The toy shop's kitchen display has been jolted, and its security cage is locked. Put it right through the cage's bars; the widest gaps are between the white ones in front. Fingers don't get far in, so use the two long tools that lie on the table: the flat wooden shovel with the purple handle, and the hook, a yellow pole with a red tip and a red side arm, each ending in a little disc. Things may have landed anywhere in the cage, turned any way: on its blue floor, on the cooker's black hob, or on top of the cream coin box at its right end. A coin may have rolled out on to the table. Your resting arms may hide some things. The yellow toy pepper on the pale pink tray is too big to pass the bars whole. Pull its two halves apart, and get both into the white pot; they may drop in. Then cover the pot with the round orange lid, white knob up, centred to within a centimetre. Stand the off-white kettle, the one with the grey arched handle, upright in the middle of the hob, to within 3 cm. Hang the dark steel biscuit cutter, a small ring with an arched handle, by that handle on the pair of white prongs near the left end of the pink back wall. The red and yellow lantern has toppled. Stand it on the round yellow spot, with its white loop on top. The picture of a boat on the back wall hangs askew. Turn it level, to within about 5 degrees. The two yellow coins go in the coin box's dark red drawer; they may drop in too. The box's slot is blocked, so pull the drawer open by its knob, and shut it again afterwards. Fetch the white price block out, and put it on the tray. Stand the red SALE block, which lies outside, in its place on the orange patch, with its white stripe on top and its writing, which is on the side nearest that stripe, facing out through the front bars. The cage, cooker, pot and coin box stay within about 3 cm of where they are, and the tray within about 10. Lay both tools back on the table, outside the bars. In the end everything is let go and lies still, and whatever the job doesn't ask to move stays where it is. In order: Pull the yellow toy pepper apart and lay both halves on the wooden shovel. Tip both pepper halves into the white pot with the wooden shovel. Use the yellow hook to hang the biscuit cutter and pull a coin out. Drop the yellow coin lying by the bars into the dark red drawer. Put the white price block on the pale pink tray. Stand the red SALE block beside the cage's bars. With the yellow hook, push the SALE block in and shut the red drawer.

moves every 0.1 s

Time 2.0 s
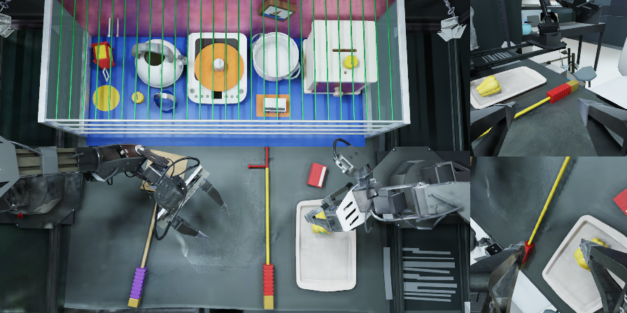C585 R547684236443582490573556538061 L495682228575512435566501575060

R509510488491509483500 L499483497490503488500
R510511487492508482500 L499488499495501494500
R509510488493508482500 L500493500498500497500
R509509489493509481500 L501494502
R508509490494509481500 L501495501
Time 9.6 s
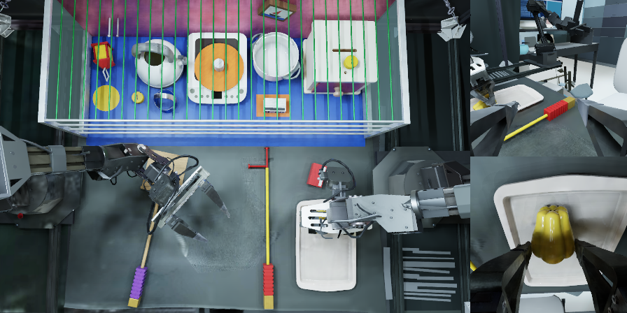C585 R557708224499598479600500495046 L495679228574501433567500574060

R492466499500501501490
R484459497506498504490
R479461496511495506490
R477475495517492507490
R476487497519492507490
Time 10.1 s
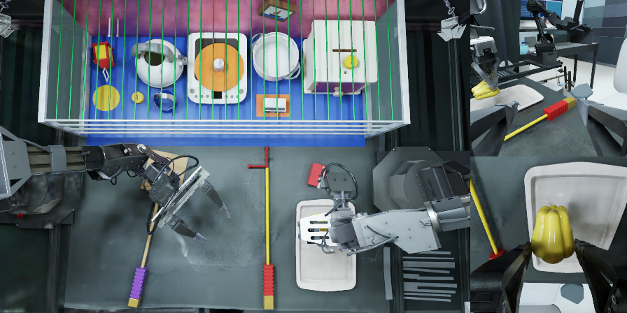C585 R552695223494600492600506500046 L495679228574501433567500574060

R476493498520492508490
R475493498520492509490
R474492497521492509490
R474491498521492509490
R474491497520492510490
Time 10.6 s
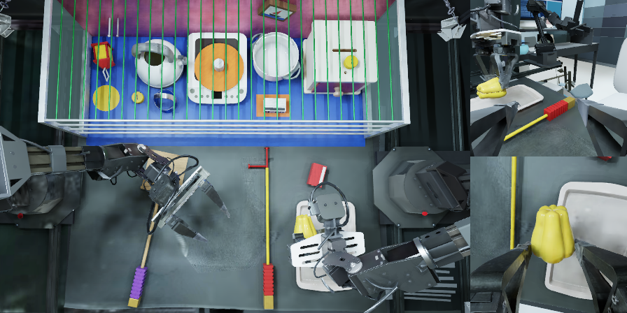C585 R543693222482596521598515515046 L495679228574501433567500574060

R473491498520492510490
R473490497520492510490
R474489497521492510490
R474489497521492510490
R474489497520492510490
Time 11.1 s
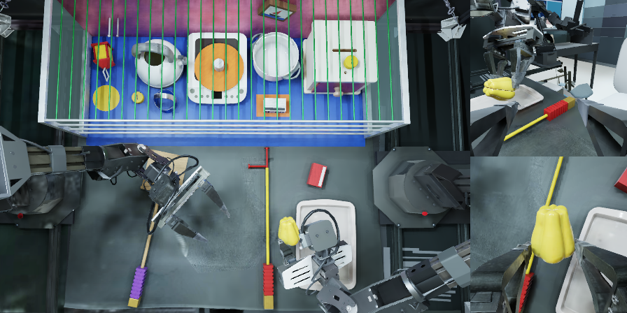C585 R533690222467583546593519533046 L495679228574501433567500574060

R473488497520493510490
R473488496520493511490
R474488496520492511490
R474487495520492511490
R474487496520492511490
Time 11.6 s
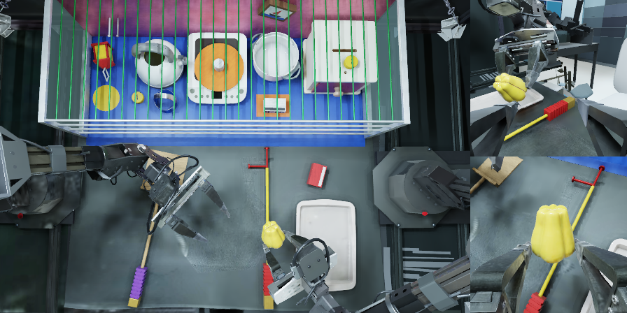C585 R523687221451561563585518549046 L495679228574501433567500574060

R474487495520492511490
R475487495520492511490
R475486494520492511490
R475485494520492511490
R474485494519492511490
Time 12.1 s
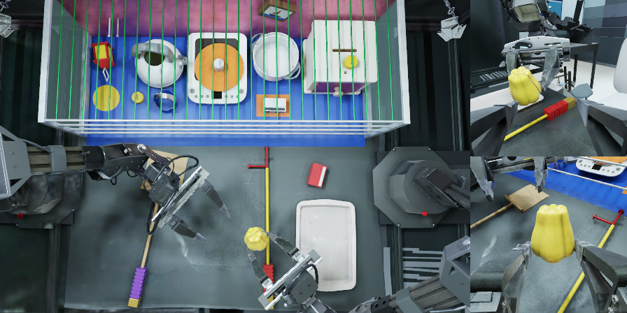C585 R514684221437533570576510564046 L495679228574501433567500574060

R476486495518493511490
R479487497515494510490
R482488497513495509490
R484488498510496508490
R486490499508497507490
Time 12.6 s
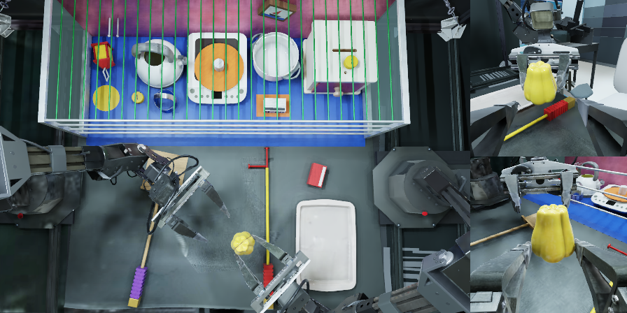C585 R507682219428512569569502572046 L495679228574501433567500574060

R487490500507498507490
R488490500507498507490
R490490499506498506490
R493490501503499505490
R496491502501500504490
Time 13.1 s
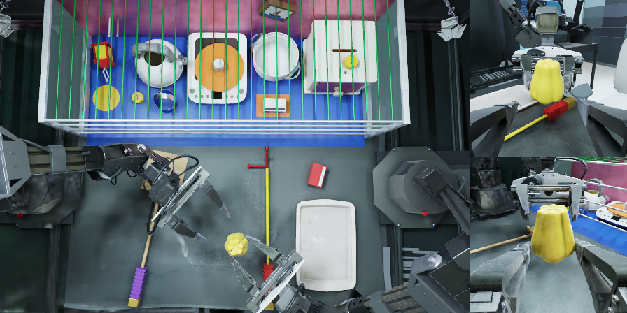C585 R504681218426503567567498574046 L495679228574501433567500574060

R497493502500500503490
R497493502500501503490
R498493502
R498494502
R497494502
R498494502
R497494502
R498494502
R498494502
R498494502
R498494502
R497493502
R498495501
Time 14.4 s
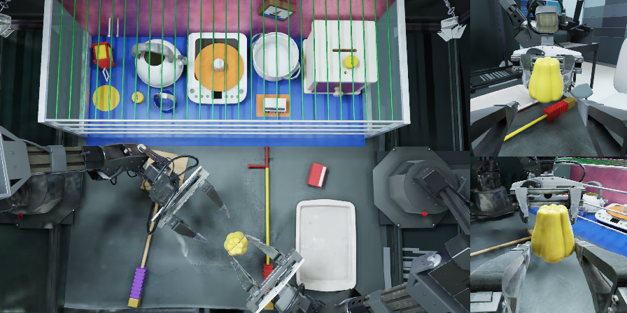C585 R504680219426501567567498574046 L495679228574501433567500574060

R498495500
R498496500
R498496500
R498496500
R498496500
R499497500
R499497500
R499497500
R499497500
R499497500
R499497500
R499497500
R499497500
R499497500
R499497500
R499497500
R500498499 L506503493
R500498500 L513504488
L514505484501501500500
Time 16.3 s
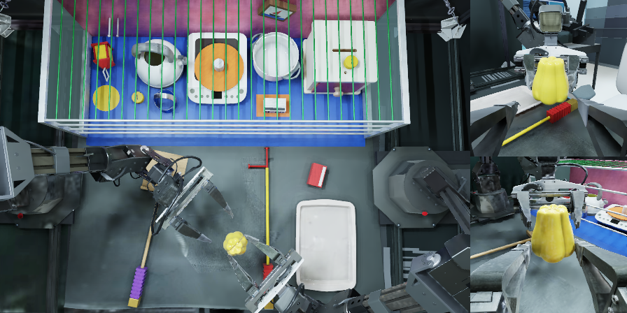C585 R503679219426501567567499574046 L498679227575501434566500575060

L512505483
L511504486
L509503489
L507503490
L506502490
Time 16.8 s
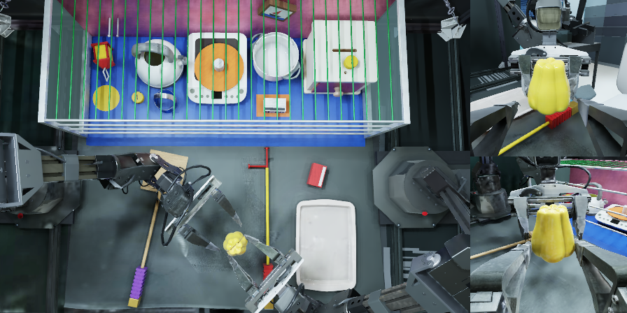C585 R503679219426501567567499574046 L502679223575501433567500575060

L506502490
L506503490
L504503492
L502501494
L501499497500501499500
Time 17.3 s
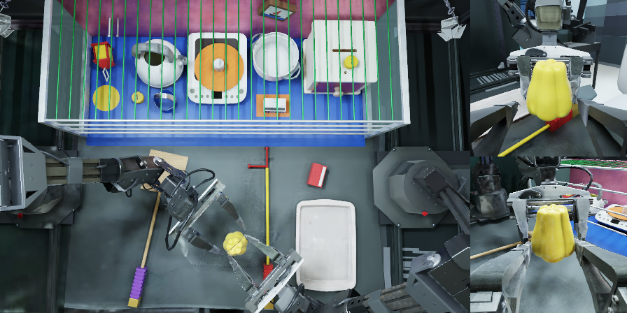C585 R503679219426501567567499574046 L503680221575501433567500575060

L500499497
L500500497
L500501497
L500501497
L500501497
L500502497
L500501497
L500501497
L500501497
L500502497
L500501497
L500501498
L500501497
L500501498
L499502498
L500501498
L500501498
L500501497
L500501498
L500501498
L499502498
L499501498
L499500498
L499501497
L499500498
hold
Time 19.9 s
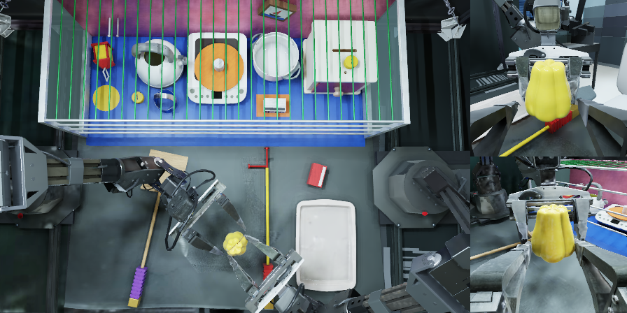C585 R503679219426501567567500574046 L504679221574501433567499574060

hold
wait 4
L500500499500500500464
L500500498500500500464
L500501499500500501477
L500500499500500500480
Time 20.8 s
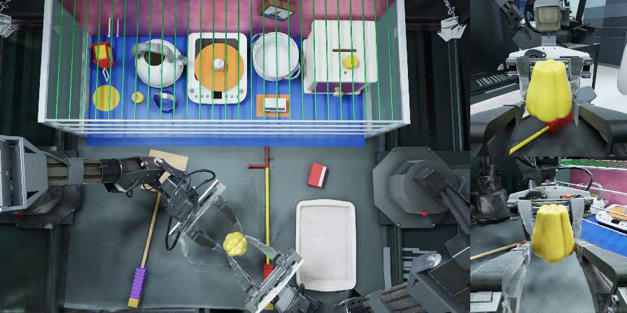C585 R503679219426501567567500574046 L504679221574500433567499574044

L499501499500500500480
L500501499501500500481
R505499495499499500490 L494498503
R510498490 L489496507
R509497491 L490496508
R512498488 L487496509
R512501489 L488497510
R509501492 L491497512
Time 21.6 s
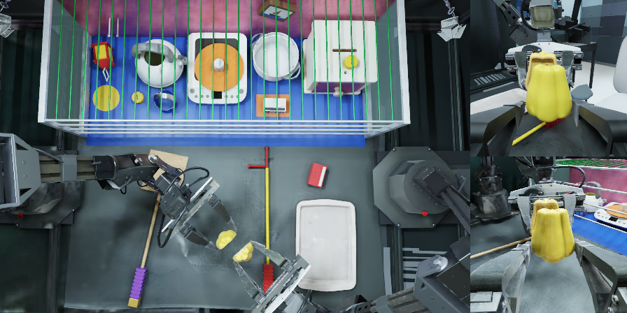C585 R507678216426501567567501574046 L500679222573501432568499573044

R509501492 L492498511
R508501492 L492497511
R508501492 L492498511
R508501492 L492498511
R504503496 L495500509
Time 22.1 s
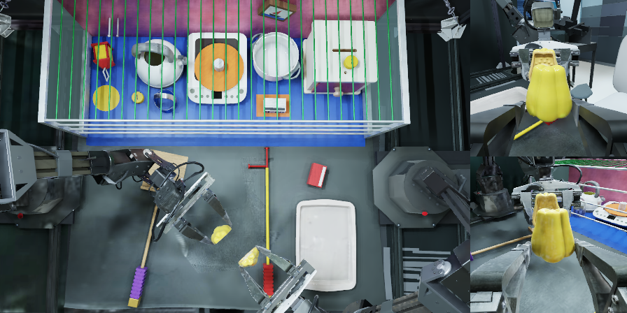C585 R509678214426501567567501574046 L497679225573501432568499573044

R502505499 L499502507
R501504500 L500502505
R501504500 L499503504
R501504500 L500502505
R500504500 L499503505
R500505500 L500503505
R500504499 L500503505
R500504500 L500503505
R500504501 L499502505
R500504500 L499503505
R500504500 L499503505
R500504500 L499503505
R500504500 L499503505
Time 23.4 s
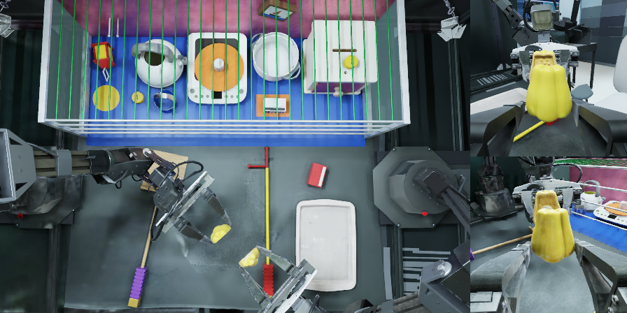C585 R510678213426501567567502574046 L497679225573500432568498573044

R500503500 L500504505
R500503500 L499503504
R500503500 L499502503
R500503500 L500502502
R500503500 L500502502
R500503500 L500502503
R500503500 L499502502
R500503500 L500502502
R500503500 L500502502
R500503500 L500502502
R500503500 L499501502
R500503500 L499502502
R500503500 L499502502
R500503500 L500501502
R501503500 L499502502
R506502506497499492490 L493505510503496508490
R511500512493498485490 L488508517507493514490
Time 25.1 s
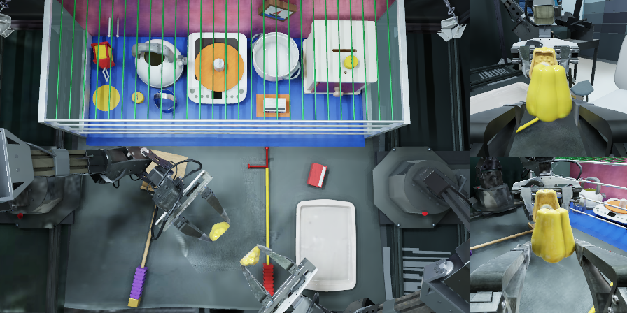C585 R511679214425506566566499575046 L496681227575506434566500575044

R515495516488498482490 L485508521510492517490
R516493518486498482490 L484508521512492518490
R516494519486498481490 L484510520512492518490
R516494520486498481490 L484510521512492518490
R517494518486498481490 L485510521513492517490
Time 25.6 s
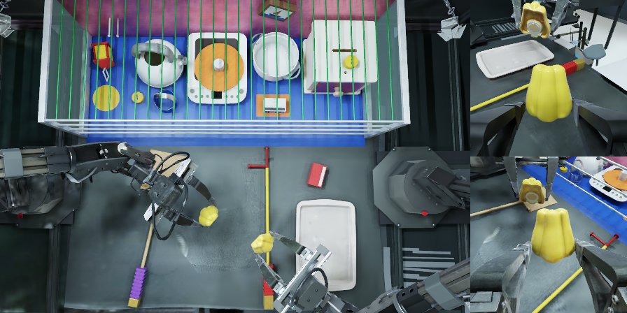C585 R518676222430540559562495578046 L489685235575537446556505582043

R517495517486498481490 L486508521513492517490
R517496517485498481490 L486508519513492517490
R516496517485498482490 L488507518514493516490
R515494516485498482490 L489506518514494515490
R514492515485498482490 L490504518515495515490
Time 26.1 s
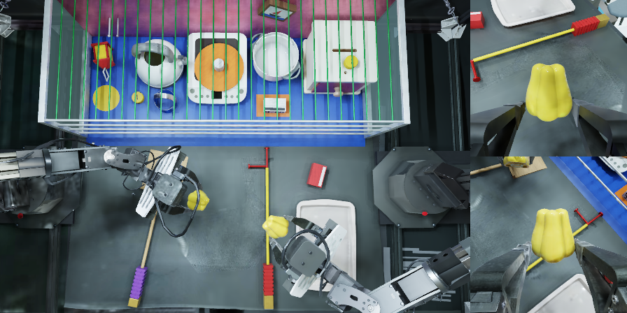C585 R526674230444570545558493581046 L481691243565566464543507590043

R513492513484498483490 L490503519515495515490
R513491513484498483490 L491503520515495514490
R513491512484498483490 L492504520515496514490
R513490513484498483490 L492505520515496515490
R512490513484498483490 L491506520515496516490
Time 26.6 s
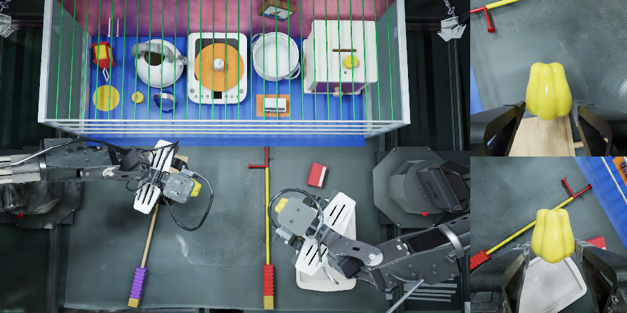C585 R534672237467590527552494585046 L474696251546587483532502595043

R511490512484498483490 L491508520514496517490
R512491512484499483490 L491509519514496517490
R512490513485499483490 L492508519514495517490
R510493512485498482490 L492507519514495516490
R510497511486498481490 L492507519513495516490
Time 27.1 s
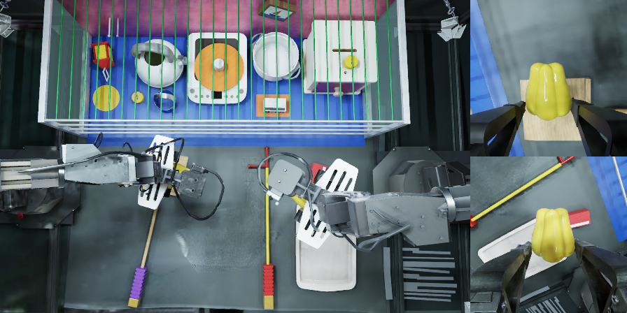C585 R541669243491599508548497587046 L467700259521598501524494597043

R505497507490499489490 L493511519512495515490
R501496501495500496490 L494516517511495514490
R497497498 L500511510508498508490
R495497496 L504511504504500502490
R494498496 L506513500
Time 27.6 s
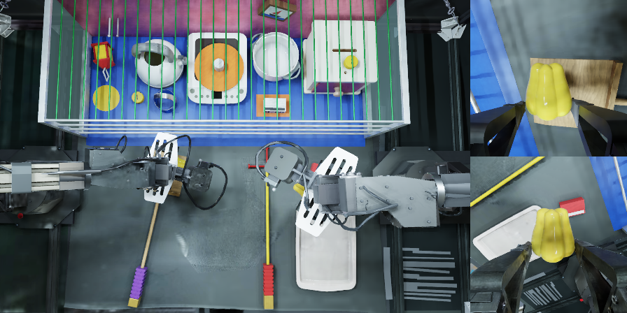C585 R544669246502600501549498587046 L462707265501599514520486597043

R494498496 L505515500
R494497496 L502515499501500499490
R494497496 L502509500
R494497496 L503508499
R494497496 L503509499
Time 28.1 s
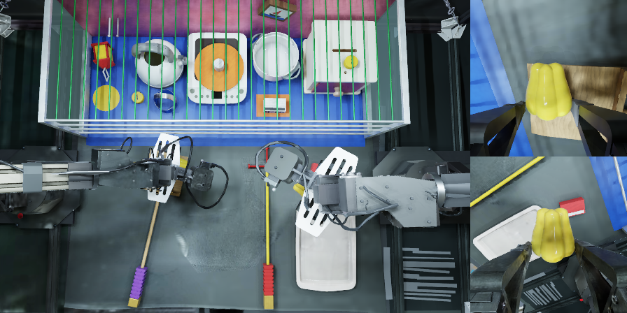C585 R543668246502600501549498587046 L463712265501599515520485597043

R494498496 L503510499
R495499497 L503508499
R497500498 L505503499
R497500498 L506500500501501498490
R497500498 L506500500
R498501499 L506500500
R498501499 L505500500
R498500498 L505500500
R498500499 L505500500
R498501499 L506500500
R498501499 L506500500
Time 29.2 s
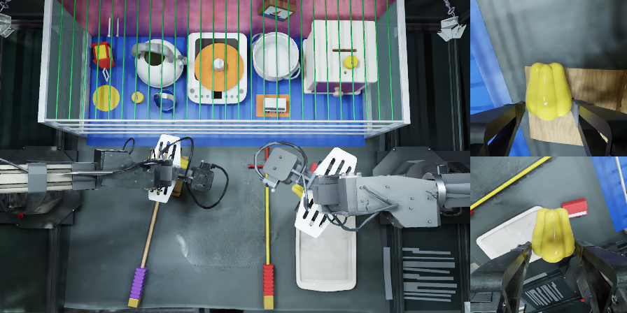C585 R543668246501600500548499587046 L463713265501599515520485597043

R499501499 L505500500
R499501499 L505500499
L505500499
L505500500
L505500500
R499501499 L505500499
R498500499 L505500500
L505500500
L505500499
L505500499
L505500500
L505500500500500498514
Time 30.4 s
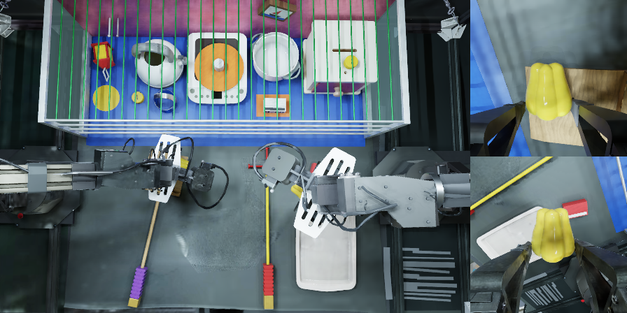C585 R542668246501600500548500588046 L463713265501599515521485597044

L505500499500500498514
L505500499500500498511
L504501496
L503501495
L503501495
L504501495
L506482495
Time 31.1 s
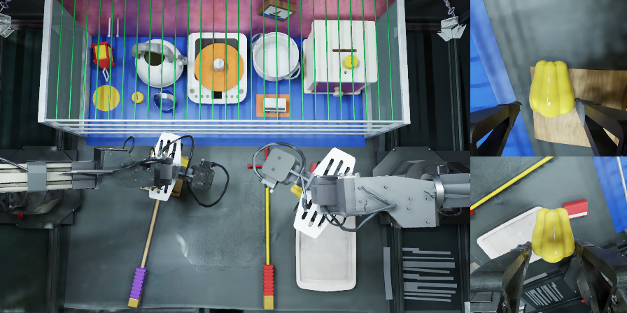C585 R542668246501600500548500588046 L463713266501599516520484597055

L506464495499500497500
L505453488501495497495
L504451483503490497494
L499470474505485500500
L497485470507483501500
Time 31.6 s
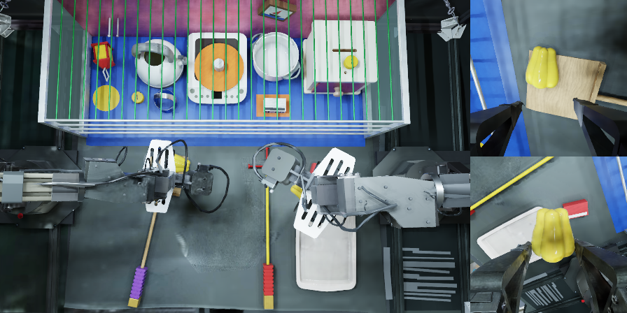C585 R542668245500600500548500588046 L461700259496598519505481598051

L496493469509482500500
L497496469510482500500
L497496470512482498500
L497496470513483497500
L497496470513484495500
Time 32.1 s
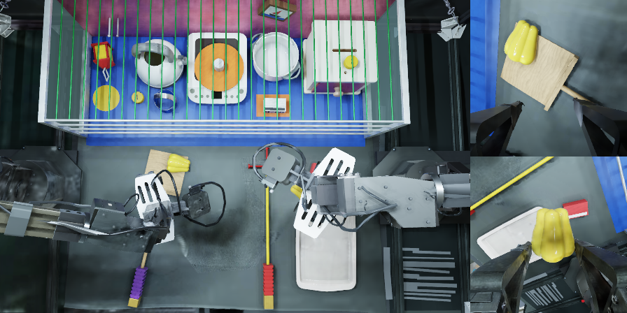C585 R542668245500600500548500588046 L457699246489594533475465590051

L496497470514485494500
L496497471514486492500
L496497471515487492500
L497496472515487490500
L497496472515487488500
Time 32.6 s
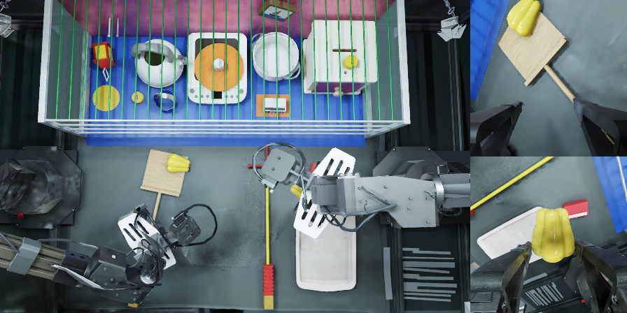C585 R542668245500600500548500588046 L453699233488586550450451572051

L497497473514488486500
L497496474514489486500
L498496475513490485500
L497496475513491484500
L497497475512492482500
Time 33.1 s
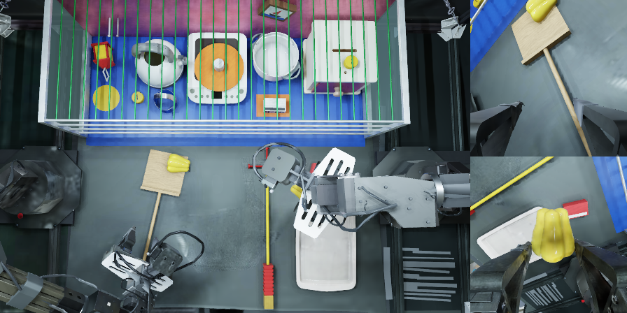C585 R542668245500600500548500588046 L451699223494577564430451552051

L497496475512492481500
L497496476511492481500
L497496477510493481500
L498496478509493480500
L497496476508493479500
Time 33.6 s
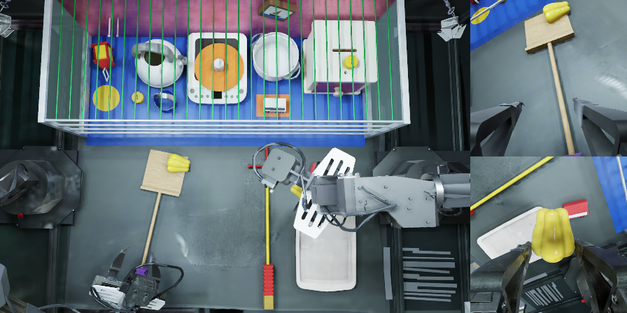C585 R542668245500600500548500588046 L448699212505565576410469532051

L497496477507494478500
L497496477506494478500
L498500475505495479500
L498504475504496481500
L499504481503498486500
